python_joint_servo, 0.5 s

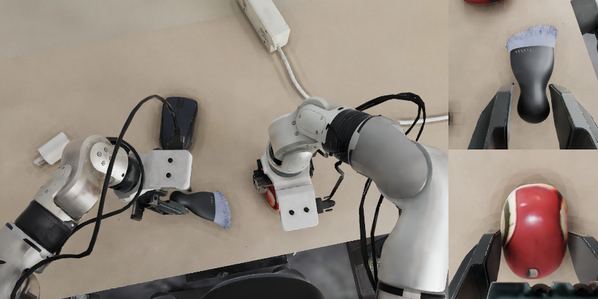R joints -106 -37 121 16 -2 -45 40, 250 -72 19, -9 1 -100, -9 100 1, 51. L joints -60 62 -56 -7 -32 25 -70, 235 73 57, -21 -61 -76, -97 20 11, 29. Camera 73 33 934, 25 -3 -97, -11 -99 0
right.servo_j([-1.852, -0.651, 2.109, 0.281, -0.035, -0.787, 0.692])
right.gripper.move(0.051)
left.servo_j([-1.051, 1.088, -0.975, -0.121, -0.551, 0.433, -1.217])
left.gripper.move(0.029)

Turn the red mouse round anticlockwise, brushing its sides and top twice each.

right.servo_j([-1.825, -0.662, 2.075, 0.284, -0.052, -0.773, 0.732])
right.gripper.move(0.069)
left.gripper.move(0.000)
